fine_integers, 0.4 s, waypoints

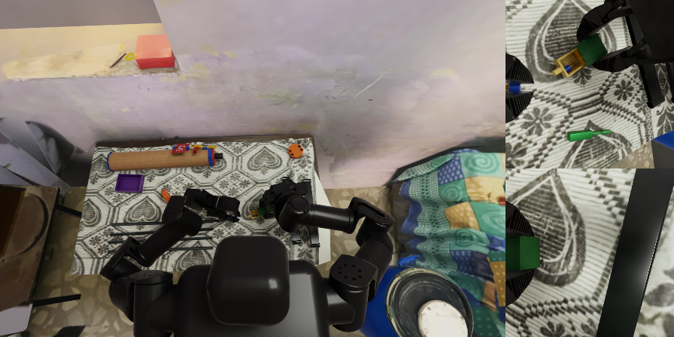R 306 -65 27, -8 26 -96, -95 -31 0, 34. L 279 53 52, -17 -50 -85, -95 30 1, 8. Camera 72 -13 1153, 35 -1 -94, -4 -100 -1
30590,-6538,2652,-23917,17421,3321,3368,27929,5287,5158,15739,-21332,4404,804

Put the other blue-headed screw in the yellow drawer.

30566,-6534,2641,-23919,17393,3335,1840,28807,1501,6523,18489,-19314,5480,0
